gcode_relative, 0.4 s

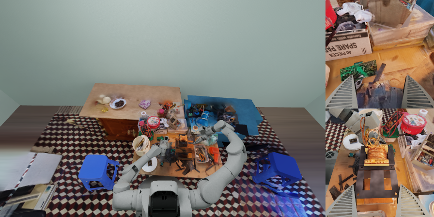R 531 -321 282, 5 57 -82, 99 -10 -1, 99. L 591 -59 99, 61 -17 -77, -28 -96 -1, 112. Camera -69 18 1460, 65 -2 -76, -1 -100 2

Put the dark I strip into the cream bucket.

T1 G91 G1 X0.0 Y0.0 Z0.0 A0.0 B0.0 C0.0 S96.0
T2 G91 G1 X2.7 Y1.2 Z-10.2 A-0.4 B-0.8 C4.5 S113.6
